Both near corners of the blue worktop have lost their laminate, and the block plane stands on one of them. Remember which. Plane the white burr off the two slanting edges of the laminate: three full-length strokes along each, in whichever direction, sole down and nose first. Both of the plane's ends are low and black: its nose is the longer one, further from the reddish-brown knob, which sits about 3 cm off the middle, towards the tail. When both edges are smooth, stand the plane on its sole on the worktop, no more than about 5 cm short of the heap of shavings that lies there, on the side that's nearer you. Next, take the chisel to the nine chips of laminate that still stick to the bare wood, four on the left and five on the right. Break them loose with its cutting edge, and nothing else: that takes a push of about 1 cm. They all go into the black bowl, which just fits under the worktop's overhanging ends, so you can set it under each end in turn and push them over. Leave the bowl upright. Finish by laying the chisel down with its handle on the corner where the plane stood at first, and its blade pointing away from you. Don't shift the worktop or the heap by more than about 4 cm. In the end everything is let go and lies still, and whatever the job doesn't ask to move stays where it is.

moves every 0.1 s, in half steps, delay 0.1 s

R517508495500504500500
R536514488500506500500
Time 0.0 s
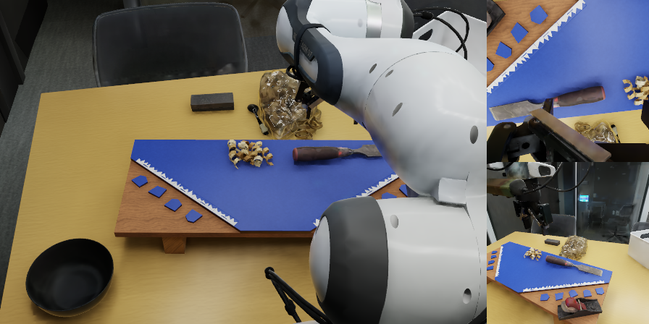C545 R543657436497599512401496511088e541586307

R578534475497522500500
R618550465496538498500
R650564454492560497500
R661572449492576497500
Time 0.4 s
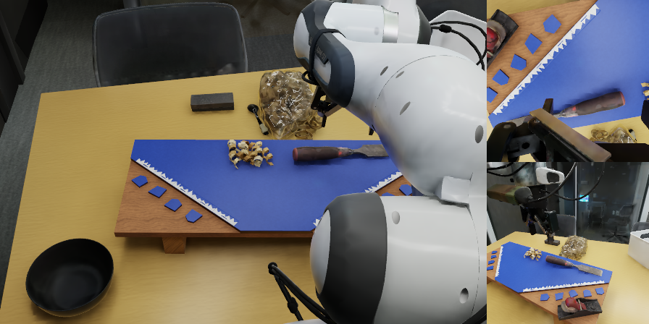C545 R554663432497600509403495523088e541586307

R660582447490584498500
R657588453489588500500
R641600460489578500500
R630608468490568498500
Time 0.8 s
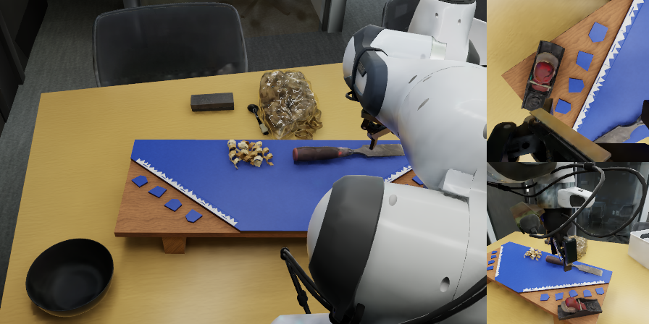C545 R577674423499600504420497560088e540586309

R597598480493546498500
R567584489496530498500
R538550497497516497500
R518524502500510497500
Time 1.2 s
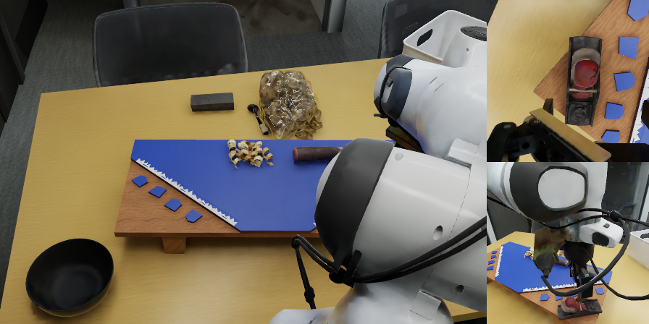C545 R591689419498600500436499577088e542585316

R511506503502506496500
R508498503502504496500
R508496503
R508498503
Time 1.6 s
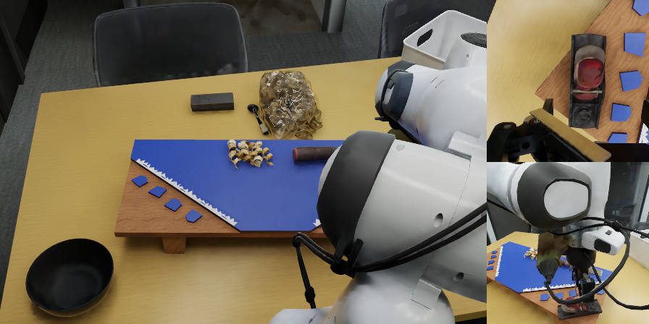C545 R592691419498600499437500578088e543585318

R507498502
R506498500
R504498499
hold
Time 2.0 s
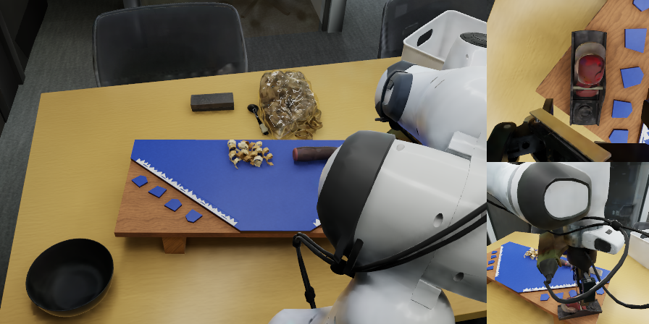C545 R593691420499600499438500579088e543585318

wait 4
R499510499
R499520499
R499546496
R499568496
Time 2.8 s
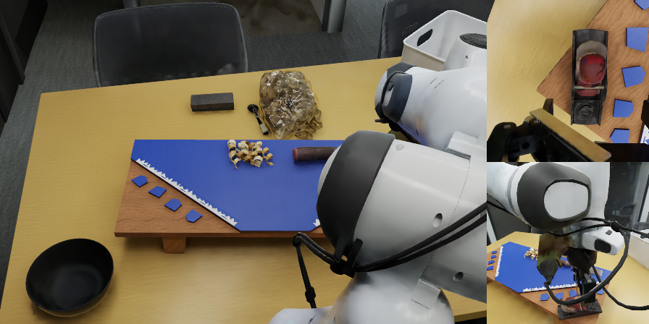C545 R593691420500600500438500579088e543585319

R500580497
R501584499
R503566500
R504550502
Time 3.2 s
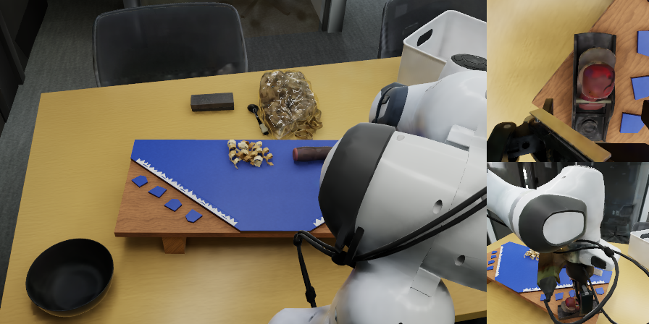C545 R592702419500600500438500579088e544585322

R504530502
R504516502
R504510502
R503506500
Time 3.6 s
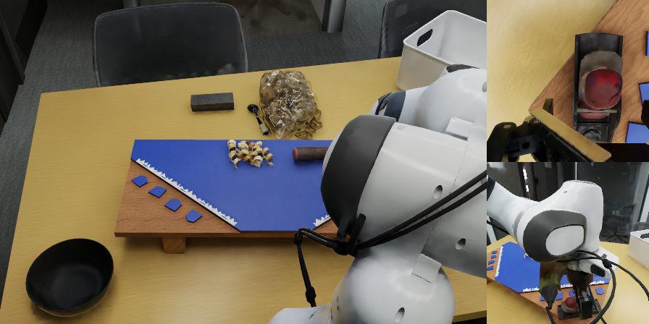C545 R593705419501600499438501579088e544585324

R503506500
R501506501
R501506501
R501506501
R500506503
R497504503
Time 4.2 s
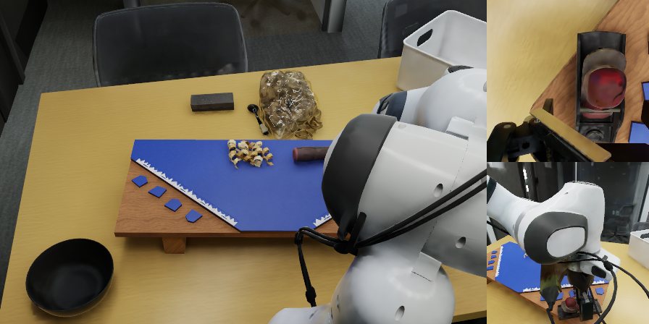C545 R593706419501600499439501579088e545585325

R496500504
R496498504
R496498504
R496498504
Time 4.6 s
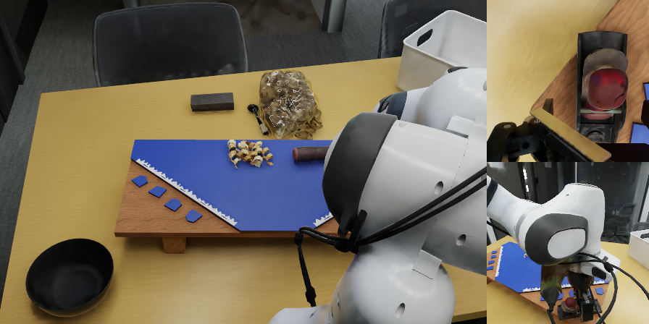C545 R593706419500600499439501579088e545585325

R497496503501500501460
R499496501501502501460
R500496500501502501460
R500498500500500500460
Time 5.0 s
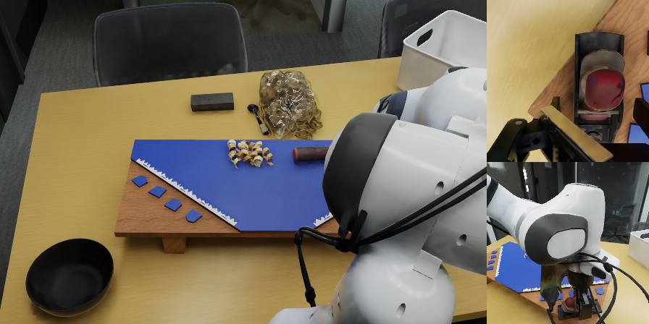C545 R593706419500600500439500579071e545585325

R500498500501500499460
R500498500501500499460
R500490500500500500460
R500484500500500500460
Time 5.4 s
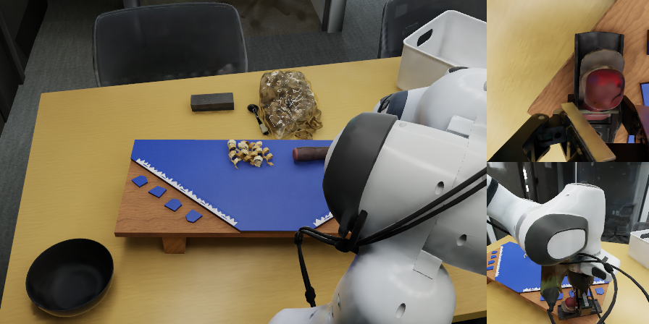C545 R593706419499600500439500579047e545585325

R497466500500500500460
R496448498
R463434491500502500490
R431424480500504500490
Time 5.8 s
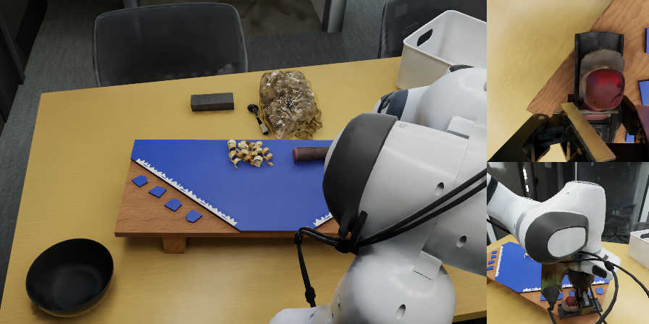C545 R593705420499600500438500579047e544585324

R379432466499510499490
R337444454499516499490
R310462440499522499490
R302474431500526497490
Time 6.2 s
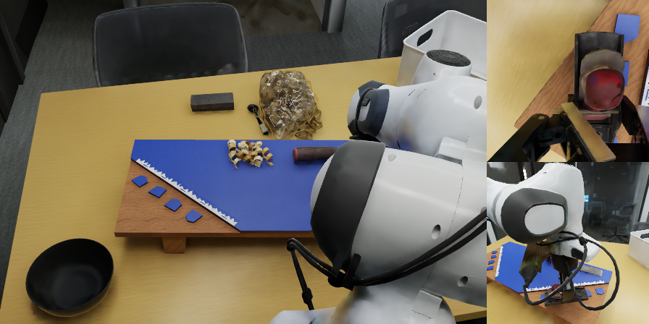C545 R577698419499600500440500580047e541586315

R305482426500528497490
R312486425500528494490
R321492428500526494490
R329498431500524494490
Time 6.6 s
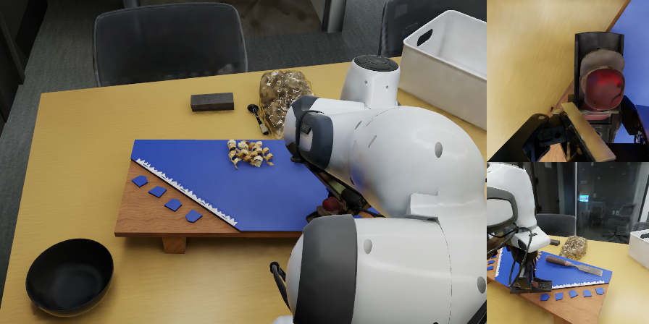C545 R546697412498600499448500586047e536588301

R368508443500520494490
R406516457499516496490
R460518475500514497490
R495518491500512497490
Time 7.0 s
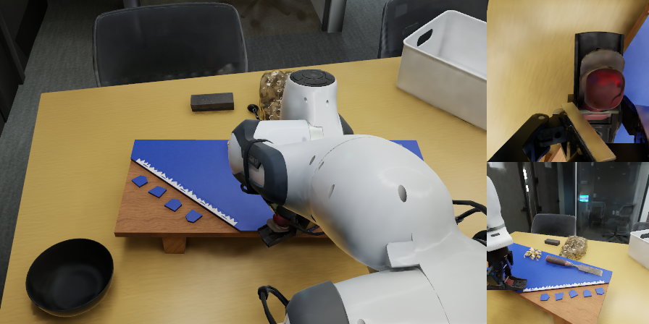C545 R524699405499600499453501588047e534590294

R511512503503510497490
R515510507503508497490
R514506506501508499490
R514502506500508497490
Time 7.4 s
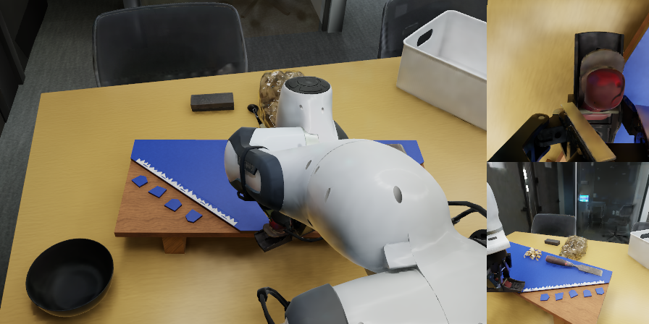C545 R524701404499600499454500589047e534590294

R513500505500508497490
R511500506500508497490
R511498506500508497490
R511498506500506497490
R508498506500506497490
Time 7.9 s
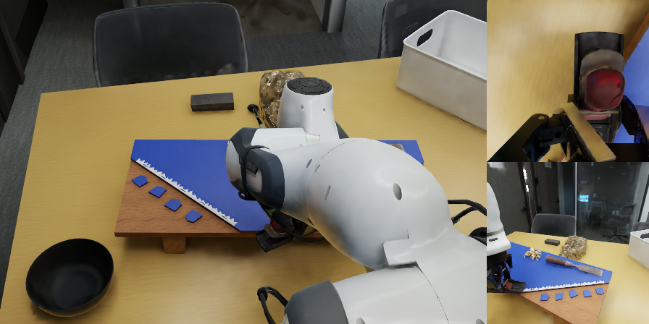C545 R524701404499600499456501590047e534590294

R506498506
R501498504
R500498503
R500498503
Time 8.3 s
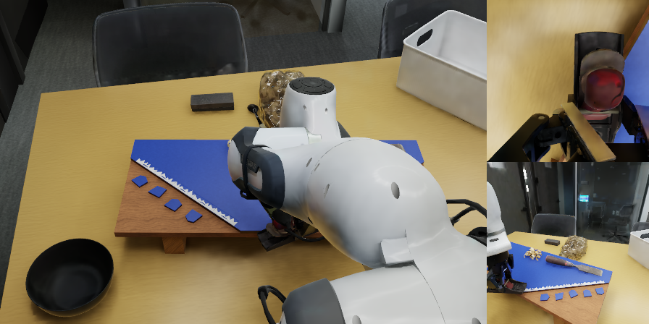C545 R525701404499600499458501591047e534590294

hold
hold
hold
hold
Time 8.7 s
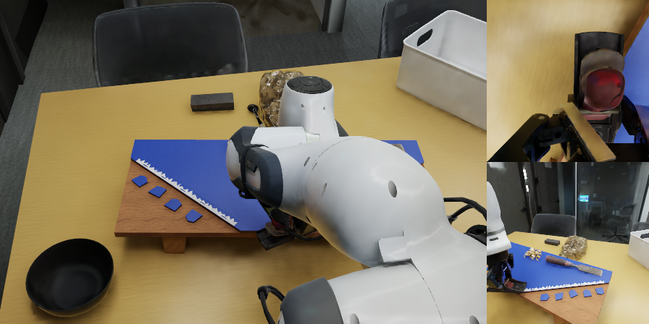C545 R525701405500600499458501591047e533590295

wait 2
R507508502
R511516506
R520520512
R526522519
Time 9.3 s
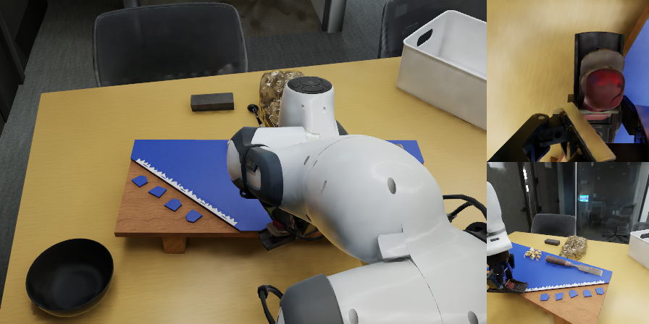C545 R526702405500600499458501591047e533589296

R539520526
R547518535
R561512544
R569510553501494504490
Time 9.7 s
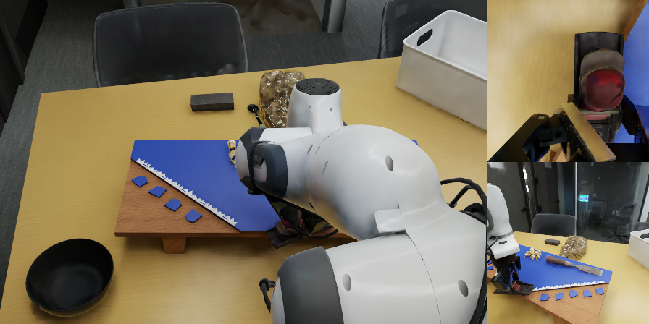C545 R531704408502600499459502591047e533588301

R583510561500494503490
R592510567500494503490
R596512572
R599512575498494504490
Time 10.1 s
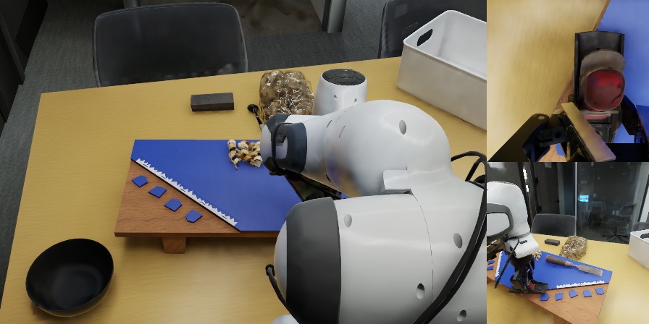C545 R544704417502600500459501591047e534586310

R599512575498494504490
R600512576499494501490
R600512576
R600514576499494501490
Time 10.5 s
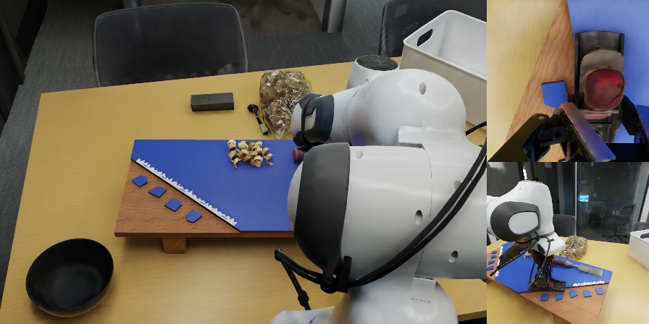C545 R558704427501600500460500592047e538585322

R600514576499494501490
R601514575497494503490
R604514572497494503490
R606514568497494503490
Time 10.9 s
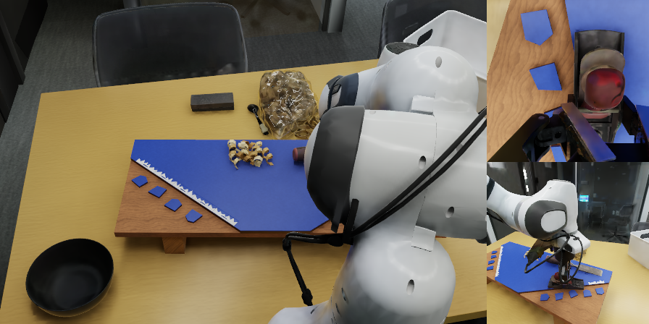C545 R573704438501600501460500592047e543586334

R605512563496494501490
R603512562494494503490
R602512560494494503490
R602510563496494504490
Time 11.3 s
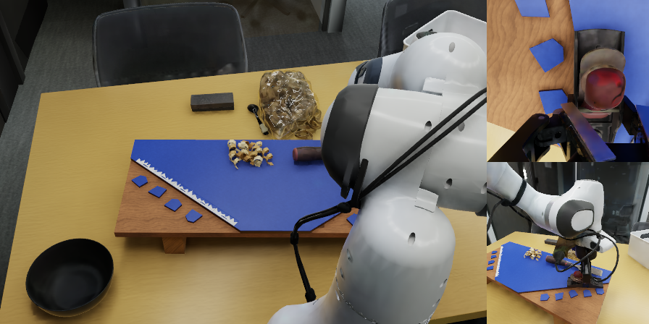C545 R589705448502600501460499592047e548589345

R593510560496494504490
R585510557494494506490
R571510551496494507490
R560508548496494507490
